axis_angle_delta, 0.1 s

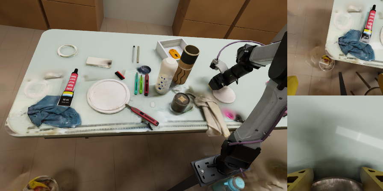R 352 -489 13, 32 11 -94, 34 -94 0, 56. L 276 346 323, 50 2 -86, 1 -100 -1, 94. Camera -54 94 609, 54 -28 -79, -29 -95 13

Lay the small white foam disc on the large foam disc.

right position: -4.8 -1.2 -0.6; rotation: 0.11 0.99 0.04 2.5; gripper: 5.6
left position: 0.0 0.0 0.0
